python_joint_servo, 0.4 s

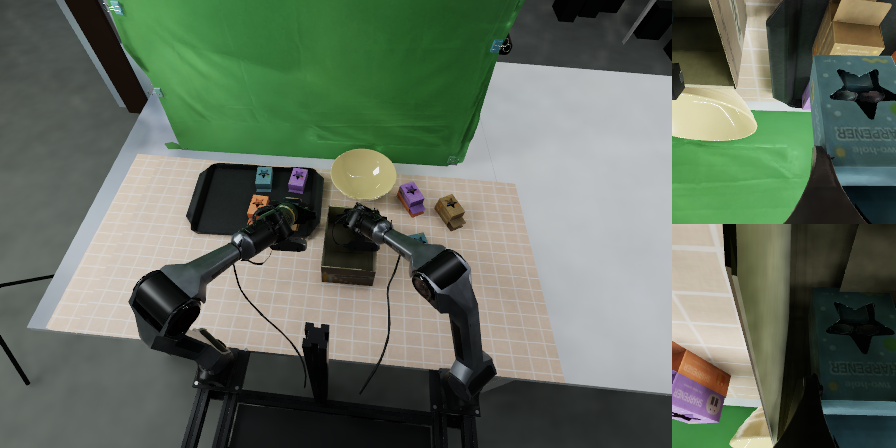R joints 39 121 -91 -35 45 -118, 432 -36 78, 55 -6 -83, 0 100 -7, 51. L joints -32 85 -59 42 36 118, 369 159 195, 70 1 -71, -2 100 -1, 45. Camera -170 11 982, 54 3 -84, 8 -100 2
right.servo_j([0.675, 2.111, -1.580, -0.619, 0.782, -2.053])
right.gripper.move(0.051)
left.servo_j([-0.557, 1.483, -1.029, 0.738, 0.631, 2.058])
left.gripper.move(0.045)

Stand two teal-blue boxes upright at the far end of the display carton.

right.servo_j([0.678, 2.100, -1.587, -0.624, 0.783, -2.055])
right.gripper.move(0.060)
left.gripper.move(0.042)
